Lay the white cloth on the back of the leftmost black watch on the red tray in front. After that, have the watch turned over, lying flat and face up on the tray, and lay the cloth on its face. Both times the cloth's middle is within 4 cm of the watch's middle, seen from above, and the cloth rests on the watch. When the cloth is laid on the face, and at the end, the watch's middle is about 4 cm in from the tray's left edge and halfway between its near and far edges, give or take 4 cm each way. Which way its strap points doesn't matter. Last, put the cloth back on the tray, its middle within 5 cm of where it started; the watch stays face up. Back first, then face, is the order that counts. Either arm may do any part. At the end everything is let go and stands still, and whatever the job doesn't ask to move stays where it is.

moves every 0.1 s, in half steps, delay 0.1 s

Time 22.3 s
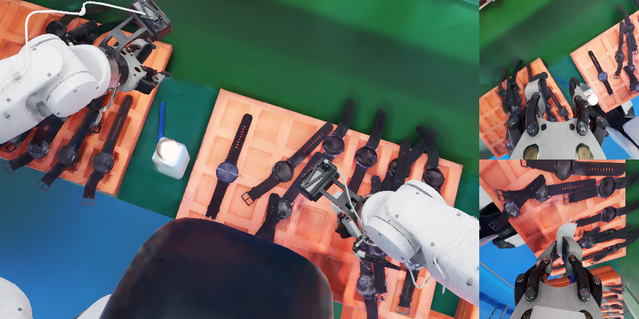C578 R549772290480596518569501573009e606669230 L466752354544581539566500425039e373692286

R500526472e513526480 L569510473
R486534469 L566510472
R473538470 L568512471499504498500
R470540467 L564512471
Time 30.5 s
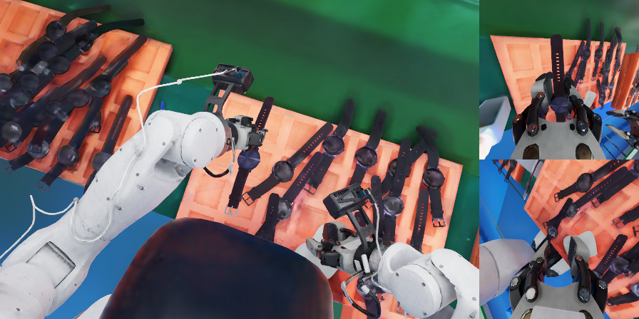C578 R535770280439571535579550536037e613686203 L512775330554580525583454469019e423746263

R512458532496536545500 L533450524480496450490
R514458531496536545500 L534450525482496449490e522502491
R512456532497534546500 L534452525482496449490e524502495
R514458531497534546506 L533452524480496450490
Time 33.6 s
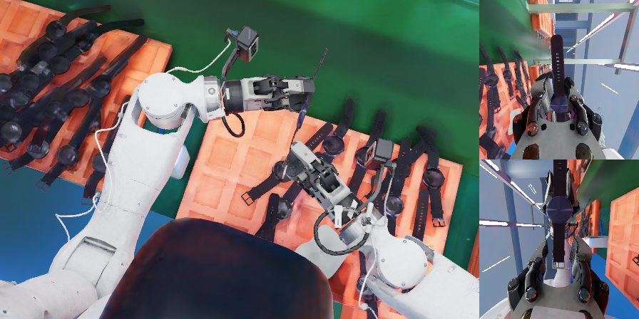C578 R523743315439502579499600497044e609700218 L533744341599499511499400501019e442745261

R491498514
R495498510
R498498505498500501460
R501500504498500501460
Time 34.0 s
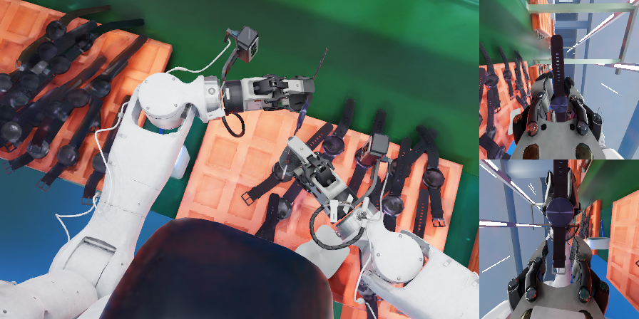C578 R521743317439502579499600497037e608700220 L533744341599499511499400501019e442745261

R501498502500500500470
R501498502500500500481
R501498502500500500481
R501498502500500500481
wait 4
L500500500500500500531
L500500500500500500531
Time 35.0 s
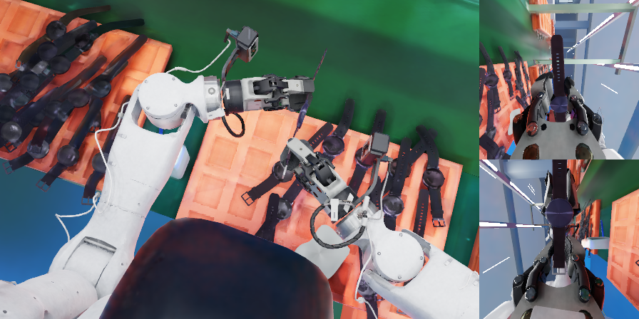C578 R521743318439502579499600496020e608700220 L533744341599499511499400501021e442745261

L500500500500500500526
L500500500500500500508
hold
hold
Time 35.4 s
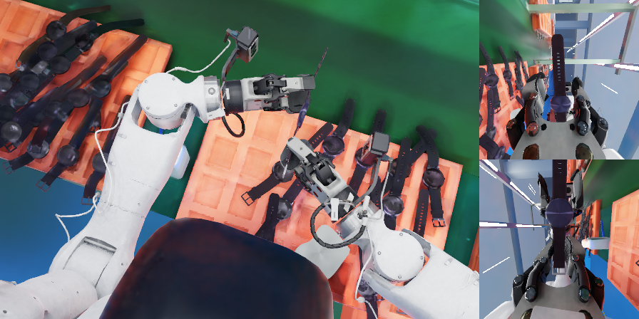C578 R521743318439502579499600496020e608700220 L533744341599499511499400501049e441745260

hold
L447492495
L393484490
R487516494498498484490 L364486504506494510500
R476532488496494467490 L367486511510492520500
R462538480493490455490 L369480522515492528500
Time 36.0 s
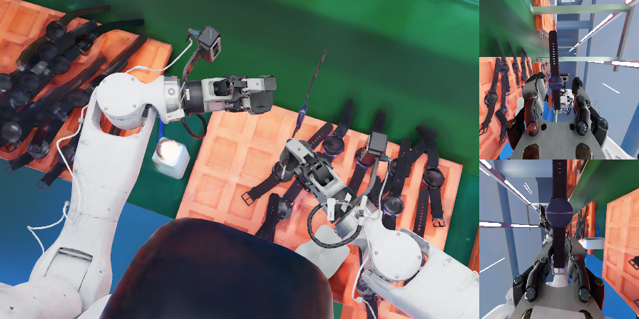C578 R520746317439509579507600495020e608699221 L514741340599504511504400499049e430747258

R458544480493490449490 L371480527517490532500e392490515
R453542478494490446490 L371478532518490534500e384480518
R453544478493490445490e484498541 L370484530516490535500
R452544476493488445490e477504550 L370480530518490534500
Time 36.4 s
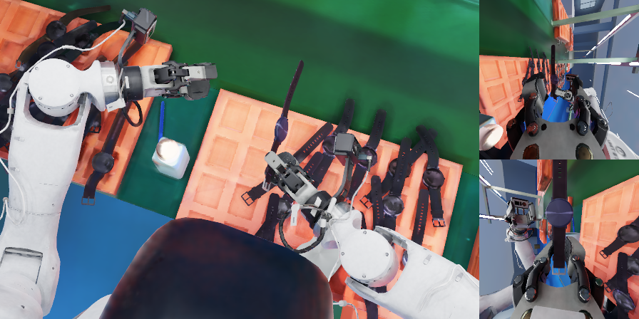C578 R513756313443537574545589490020e607696227 L487738345595524519526404490049e411745260

R451542479493488449490 L370482530518490534500
R450544477492488447490 L370480530517490532500e392446508
R453544480492488447490 L370480530515490533500e387436503
R450552477490490448490 L421492518509494522500
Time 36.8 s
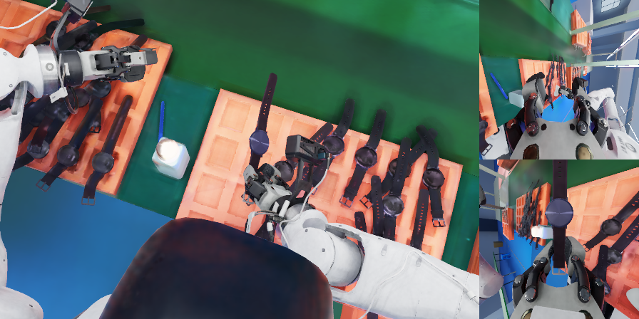C578 R505767309459562567577563489020e599697241 L461734351586542529548414482049e393737261

R451556480488492447490e409526585 L476496505503498507500
R446566478484494448490 Le475482497
R444572479482496449490 Le469478497
R449574479481498452490 L499504498
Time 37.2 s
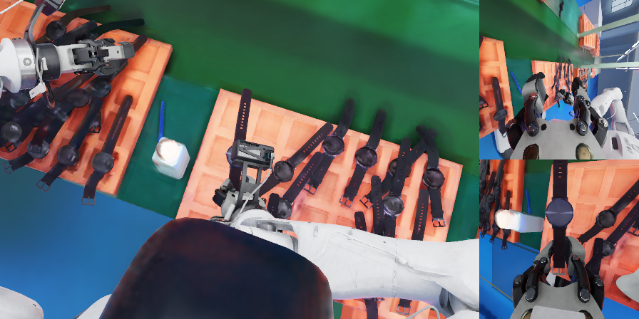C578 R496779305484580558595528488020e579700258 L455733353582547532554418481049e385732262

R462566491486496448490e314428580
R482552503494498468490e372454542
R490540508502498488490 Le476480499
R508536503 Le474478499
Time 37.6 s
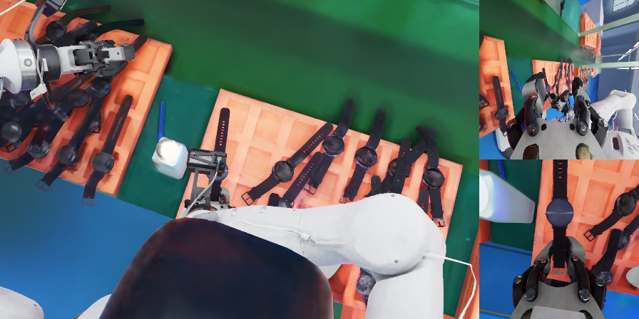C578 R489792302505586550599502487020e551693271 L455733353582547532554418480049e383731261

R503530497e472490505 L499504498
R503518497e476482505
R506502504
R506500504
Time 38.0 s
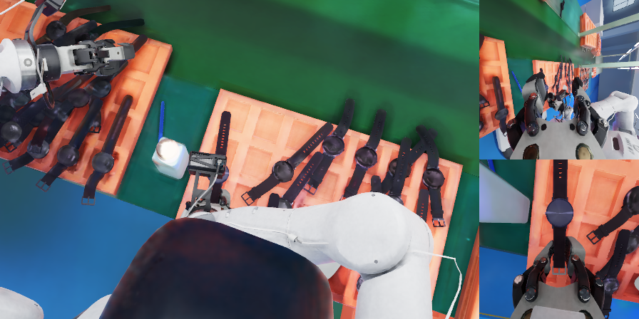C578 R489797302506586550599501487020e547693271 L455733353582547532555419480049e381729261

hold
hold
hold
hold
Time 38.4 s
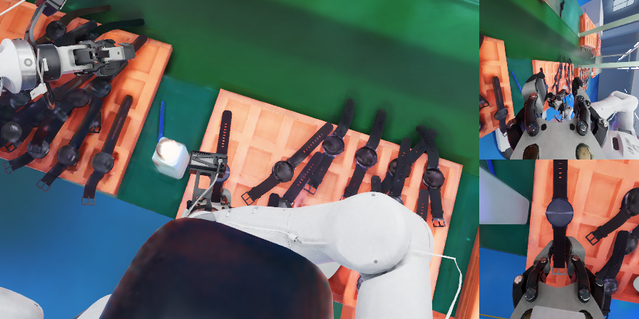C578 R489797302506586550599501487020e547692271 L455733353582547532554418480049e380728261

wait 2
R500498500500500500514
R500496500500500500510
R500474500503500501521e489464504
R499454498506500500513e489448504
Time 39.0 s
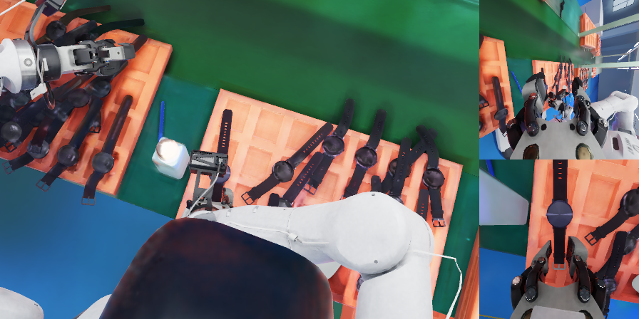C578 R490796302506586550599501487031e547690271 L455733353582547532554418480049e380728261

R517442493506484498508
R531446481502470499500
R554456474499456498500
R568468465495446498500e543390479
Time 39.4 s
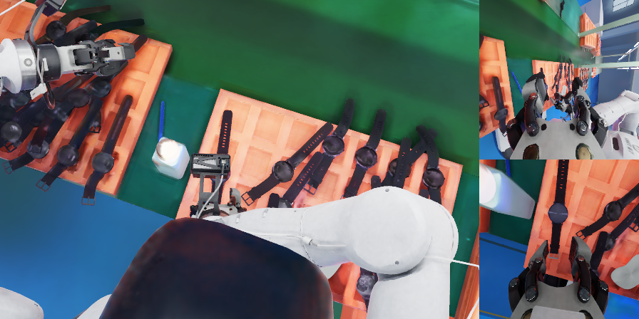C578 R493786300498585552600501502041e551677271 L455733353582547532554418480049e380728261

R579476460494444496500e538390470
R583478465497446493500
R583488454493450494500
R583494448491454493500
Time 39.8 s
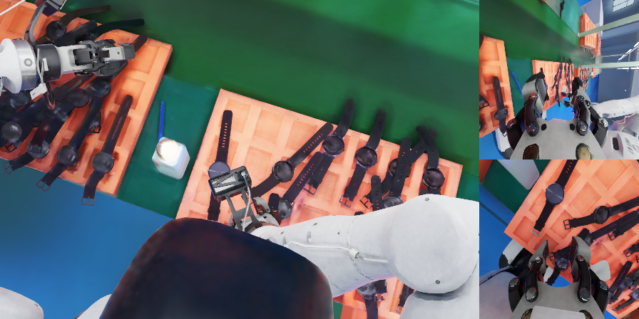C578 R505782291478587544591501542041e559658266 L455733353582547532554418480049e380728261

R593512429487468488495
R598526416483480483495e532486483
R597538402478484483492e533504491
R592542401479484485495
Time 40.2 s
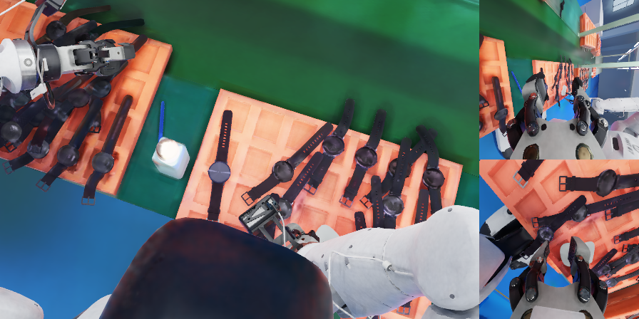C578 R523785277478593529578499562036e562651261 L455733353582547532554418480049e380728261

R554528436486490491500
R518512474495498498500
R498502494
R498502494
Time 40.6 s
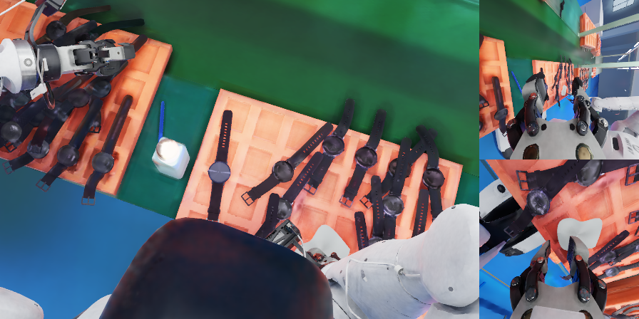C578 R533789267481596521575500567033e564652261 L455733353582547532554418480049e380728261

hold
hold
hold
R498510501
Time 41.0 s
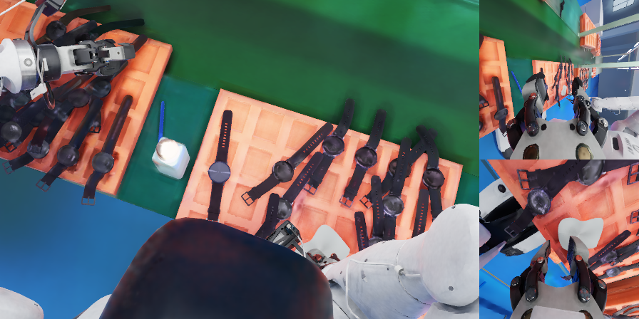C578 R533789266481596521575500567033e564652262 L455733353582547532554418480049e380728261

R497518503
R498522505497500499500
R499518503
R499516503
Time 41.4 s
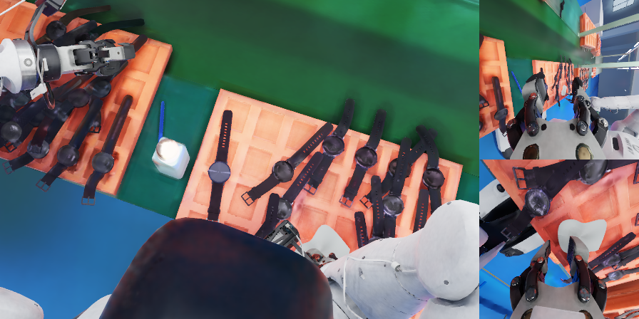C578 R532792267481596520575500567033e564655263 L455733353582547532554418480049e380728261

R497516503
R499514503
R498514501
R500508500500498500467
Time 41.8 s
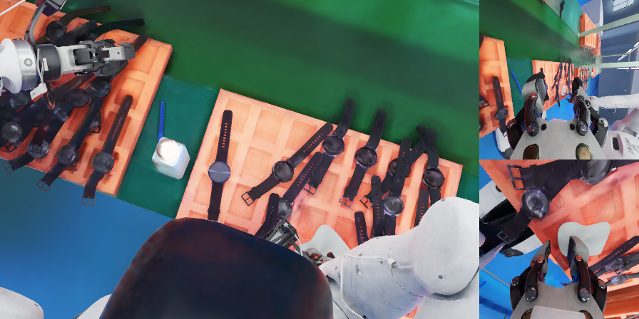C578 R532795267481596520575501567033e563658264 L455733353582547532554418480049e380728261

R500504500500498500467
R501500502500500500481
R501500502500500500492
R501500502500500500492
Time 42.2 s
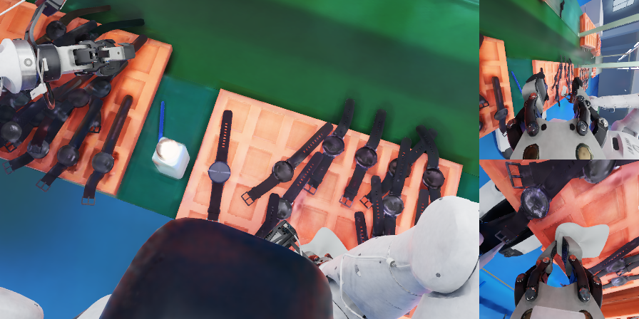C578 R532796267481596520574501567009e563658265 L455733353582547532554418480049e380728261

R501500502500500500492
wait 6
R497488499490500513492
R494478496477500524492
R500466506479502523492
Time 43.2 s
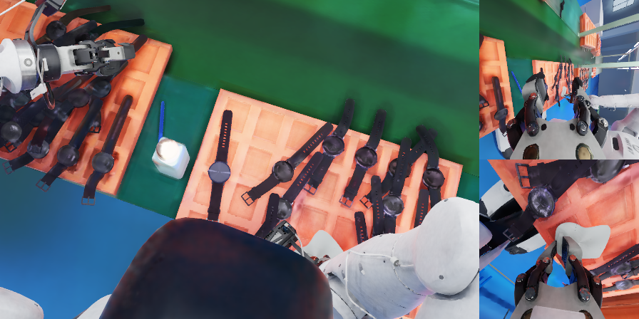C578 R530795266474596513573511567009e565657263 L455733353582547532554418480049e380728261

R499460509483500522492
R493432516494494511492
R489406528506492498492
R483404539518488486492e483412446
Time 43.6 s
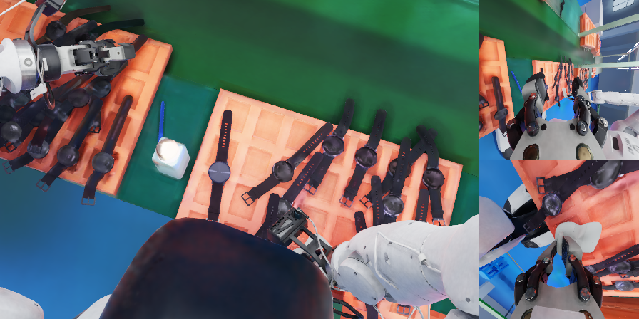C578 R530784267464593503570525567009e568648257 L455733353582547532554418480049e380728261

R488416546526484479492e476422449
R482436552523484482492
R478454560519484484492
R482472546513490489492
